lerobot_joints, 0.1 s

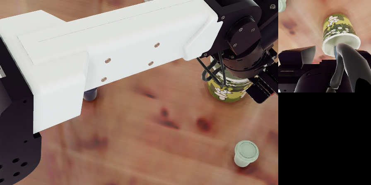R joints -42 141 128 -48 -5 -3, 451 -378 82, 40 -26 -88, 60 80 4, 38. Camera 67 -312 618, 49 15 -86, 29 -96 0
{"j1.pos": -41.6, "j2.pos": 140.6, "j3.pos": 127.8, "j4.pos": -47.8, "j5.pos": -5.0, "j6.pos": -3.2, "grip.pos": 43}

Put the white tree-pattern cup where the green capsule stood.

{"j1.pos": -41.4, "j2.pos": 142.3, "j3.pos": 127.4, "j4.pos": -45.7, "j5.pos": -4.9, "j6.pos": -3.1, "grip.pos": 43}
